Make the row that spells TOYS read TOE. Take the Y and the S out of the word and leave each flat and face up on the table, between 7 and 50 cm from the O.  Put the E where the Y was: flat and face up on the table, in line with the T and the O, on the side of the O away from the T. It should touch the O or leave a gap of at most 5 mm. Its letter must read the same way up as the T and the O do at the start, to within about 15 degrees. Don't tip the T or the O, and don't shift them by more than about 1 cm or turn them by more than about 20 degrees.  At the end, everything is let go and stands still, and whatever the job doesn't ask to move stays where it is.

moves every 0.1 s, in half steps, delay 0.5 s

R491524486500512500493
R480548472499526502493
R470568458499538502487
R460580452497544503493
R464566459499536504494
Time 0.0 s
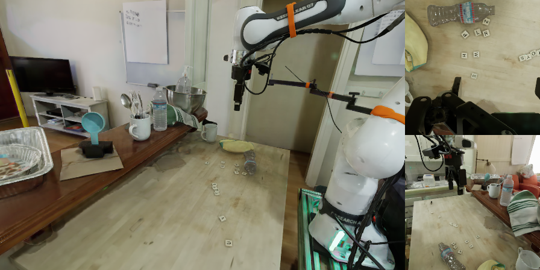C523 R540555451503600506475506403089e627472369

R465566461499538504492
R465566461500542506492
R469556465499538507495
R467562461498538506492
R466566460498542506492
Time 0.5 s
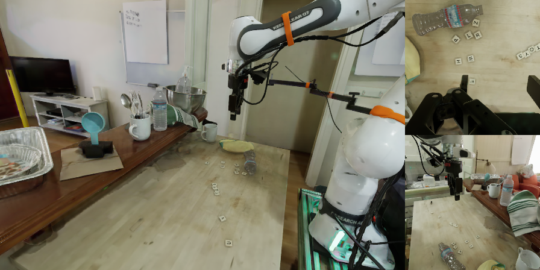C523 R536566444505600504458506409074e625471370

R469558465499536504494
R468564464499538504493
R465568461499542504493
R469558465499538507495
R469564465499540504492
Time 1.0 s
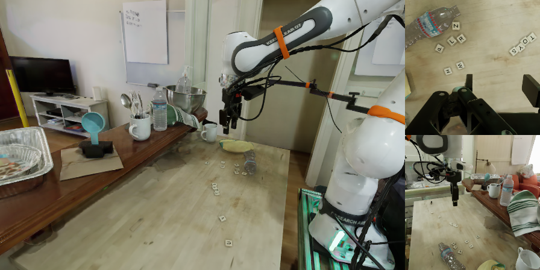C523 R531577437505600502439505421057e620471371

R469570462498542506492
R472562468499536504494
R472570471499538504500
R472576471500542506500
R476568476499538504500
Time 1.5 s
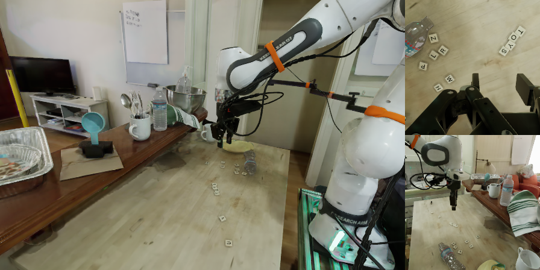C523 R526589430504600501423504436048e614471373

R481574479499538504500
R482574484498538506500
R483572486498538506500
R488566490499532504500
R490556494499526504500
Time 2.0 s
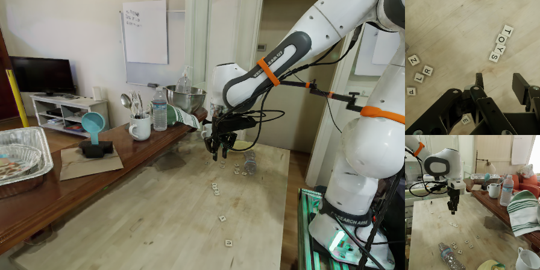C523 R522602424503600501411503455042e607471376

R490544496499522504500
R491534498499518504500
R491528498500516503500
R494524498500514503500
R494522498500512503500
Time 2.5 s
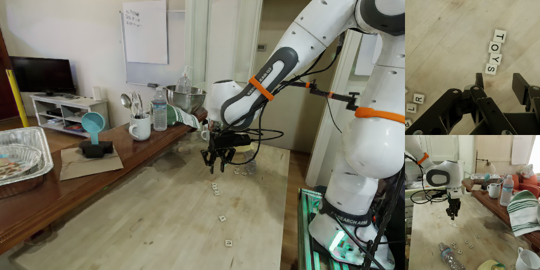C523 R521614422502600500404502472042e599472380

R494520498500512503500
R494520498500510503500
R494516498500508503500
R496510499500508503500
R496506499500506503500
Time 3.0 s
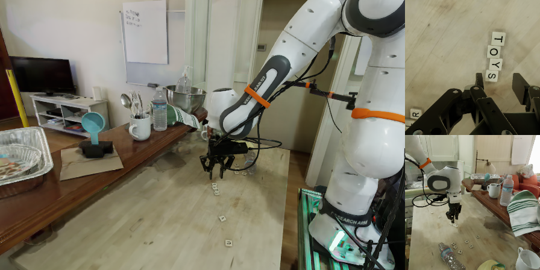C523 R520620422502600500402502479042e594474382

R496502499500506503500
R496500499500506503500
R496500499500504503500
R496500499
hold
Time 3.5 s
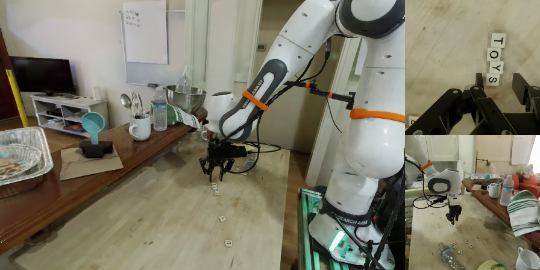C523 R520622422502600500402502482042e592474384

hold
hold
hold
R502512501
R500520503500502500500
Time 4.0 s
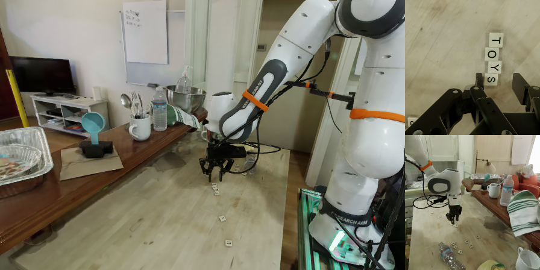C523 R519622422501600500401501483042e592474384

R502526504
R500526506
R499520504
R499518504
R497516503
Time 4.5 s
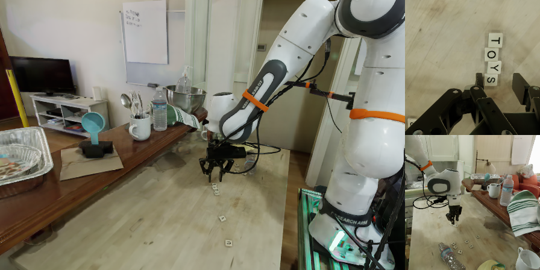C523 R519623422500600500401500484042e591475384

R497514503
R497514503
R497512503
R497508503
R497504503
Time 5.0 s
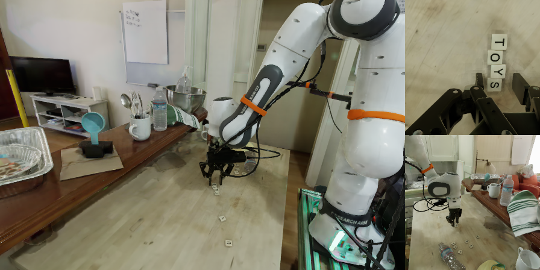C523 R520627422500600500401500485042e588476386

R496500505
R496500505
R496500505
R496500505
R496500505
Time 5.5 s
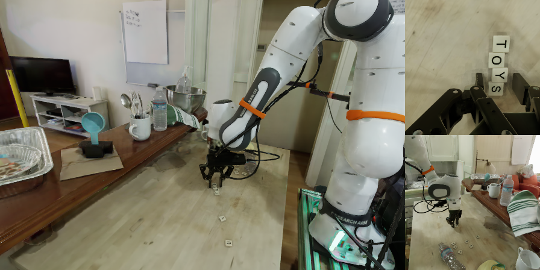C523 R520629422500600500401500485042e587477387

R496500505
hold
hold
hold
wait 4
R501498498500500500460
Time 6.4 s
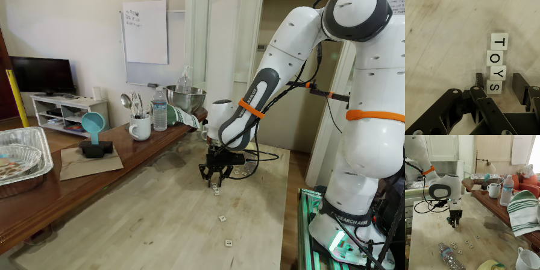C523 R519629422500600500401500485042e586477387

R501498498500500500460
R501498498500500500462
R501496498500500500472
R501496498500500500482
R501496498500500500483
R502478504500500500483
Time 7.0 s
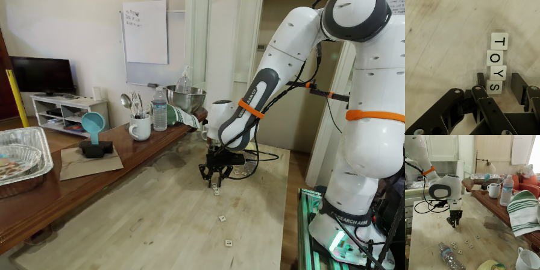C523 R519629422500600500401500485029e586477387

R501458511500500500483
R494436519500488500490
R490420523500476500490
R477428541500466500490
R467444559500460500490
R462476571498456499490
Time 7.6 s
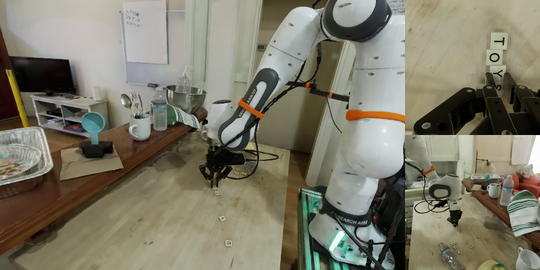C523 R519629423500600500401500485018e587477387

R462504571498458499490
R470522559497466497490
R477542541497472497490
R484550528495476496490
R486548519497480497490
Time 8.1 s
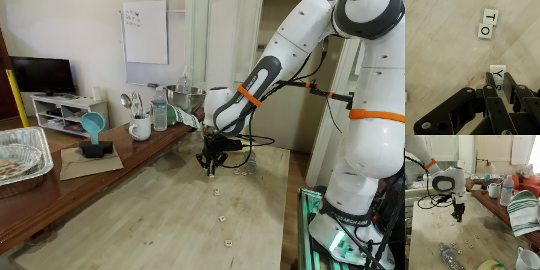C523 R513617430499600501405499468018e590475386

R487542515498482499490
R487536515499484502490
R488530516500486503490
R490524515500488503490
R491522513500492503490
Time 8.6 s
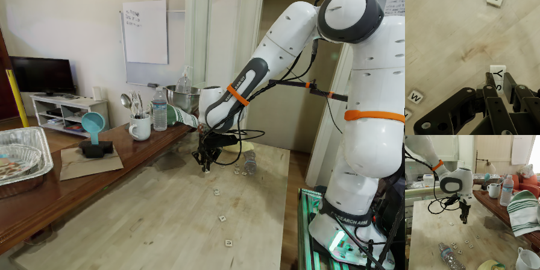C523 R510622437501600500412501453018e584478390

R491522511500494503490
R491520511502494504490
R494518510502494504490
R494516510500494503490
R495512509500494503490
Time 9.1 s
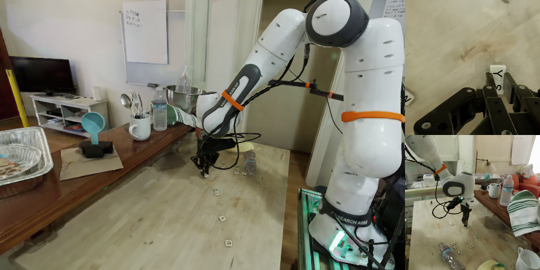C523 R509626438502600499414501449018e580481393

R494510510500496503490
R494508510502496504490
R494508510502496504490
R495506509
R495508509
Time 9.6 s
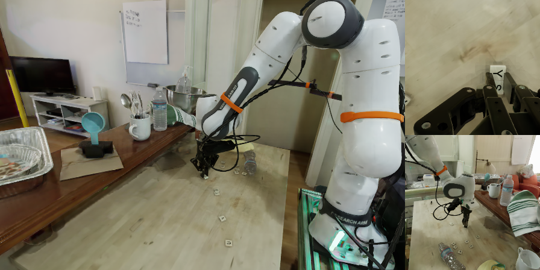C523 R509628438502600500414501448018e579482394

R498506506
R497506503
hold
hold
hold
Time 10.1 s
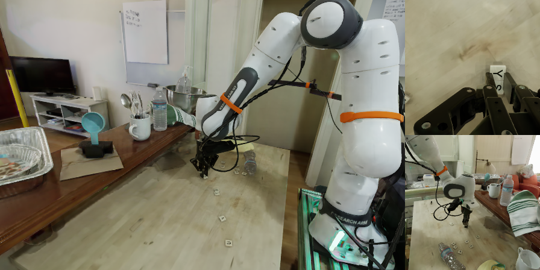C523 R509629439501600500415501448018e579482394

hold
hold
hold
hold
R502498501500500500521
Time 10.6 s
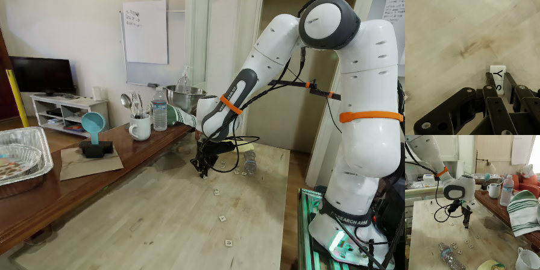C523 R508629440500600500415500447018e578482395

R502498501500500500521
R502498501500500500521
R500498500500500500512
R500478500
R500458500
R504436517498484499500
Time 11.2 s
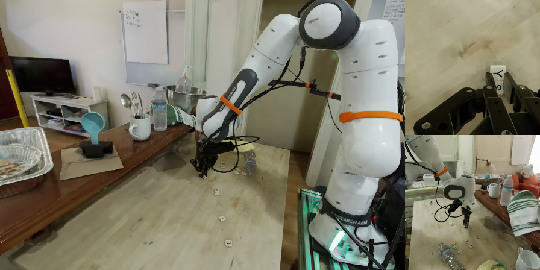C523 R508629440500600500415500447027e578482395

R512418535498470499500
R521426558497460497500
R525442575497456497500
R523464562497464497500
R521484561495466496500
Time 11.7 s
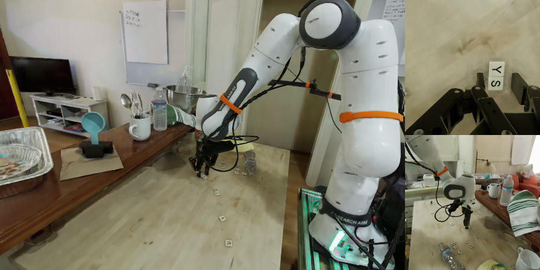C523 R507627441499600501416500445039e579482395

R515494556495466496500
R511502552495468496500
R506506539495476496500
R503514530495480496500
R502520523495482496500
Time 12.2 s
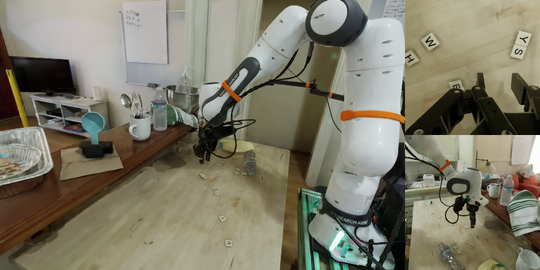C523 R510618455498600502432500426039e583480396

R503520518495484496500
R501520517495486496500
R501516514495488496500
R499514513497490497500
R499512513497490497500
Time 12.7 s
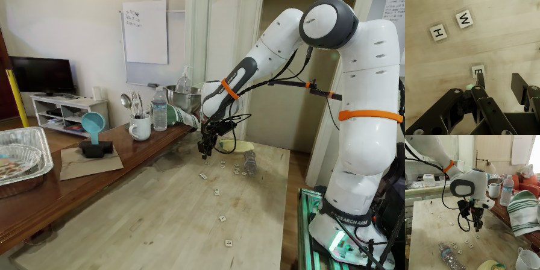C523 R512619463499600502446501416039e583482400

R499512513497490497500
R501510511497492497500
R499506507
R499504502
hold
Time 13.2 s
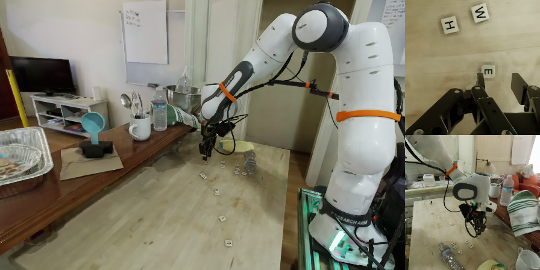C523 R512622467500600501452501412039e581484403

hold
R498498496
R498498496
hold
hold
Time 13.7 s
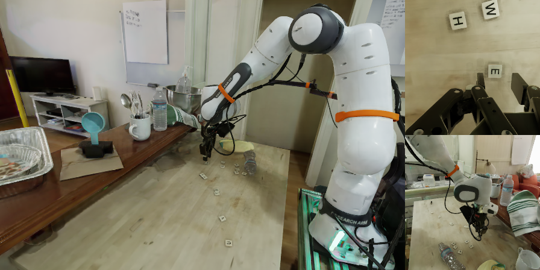C523 R513623469500600501455501411039e580485404

hold
hold
hold
hold
R500510500
R500518500
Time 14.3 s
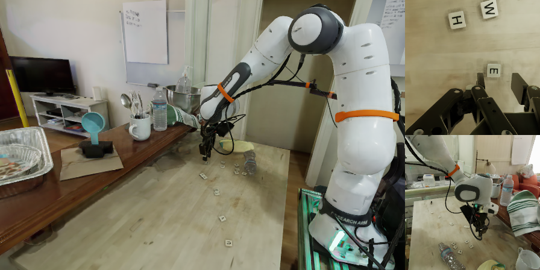C523 R512623468501600500456500410039e579486404

R499522502
R497522503
R496520505
R495520506
R495518506
R493516508503502505500
R493514508503502505500
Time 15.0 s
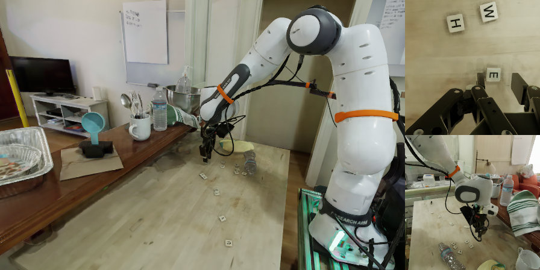C523 R513625468502600499456500410039e579486405

R492510509503502505500
R492506509503502505500
R492504509503502505500
R493502508503502505500
R493502508503502505500
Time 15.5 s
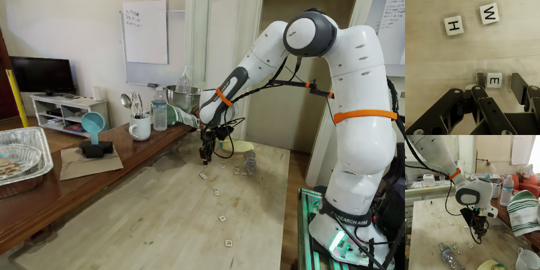C523 R513628467503600498456499410039e577488406

R496502505
hold
hold
R503502497
R504500495
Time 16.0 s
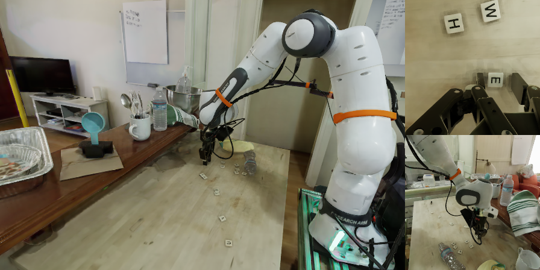C523 R512629468502600499456500410039e577488407

R504500495
R504500495
R503498497
R503498497
hold
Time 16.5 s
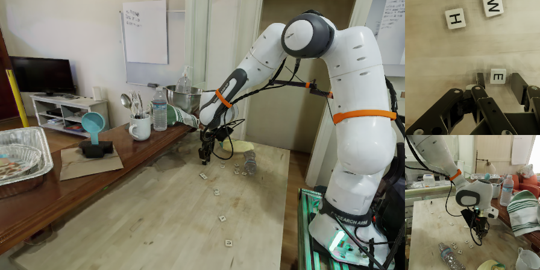C523 R512629469500600499455500411039e577489407

hold
R501496498500498500462
R501496498500498500462
R501496498500500500465
R503496497501500498475
R503498497501500498484
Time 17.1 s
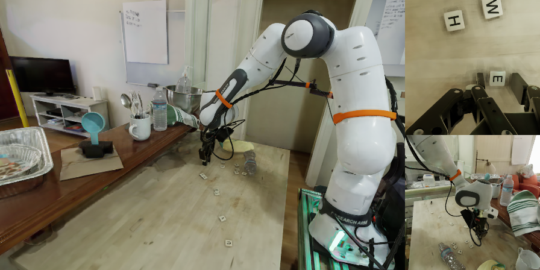C523 R512630468500600499455499411039e577489407

R503496497501500498484
R503478497501500498484
R501458498
R504438480501516498490
R510426461500532497490
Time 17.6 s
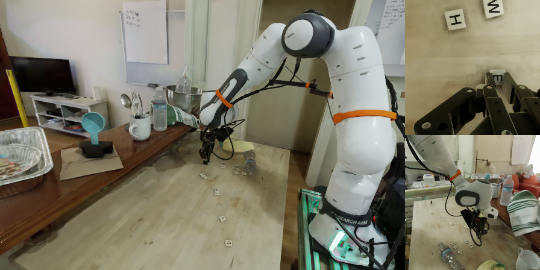C523 R512629469500600499455500411017e577488406

R518436431497546497490
R521448409497552497490
R522468423497540497490
R523480419498542496490
R524488418498546496490
R520492438500538497490
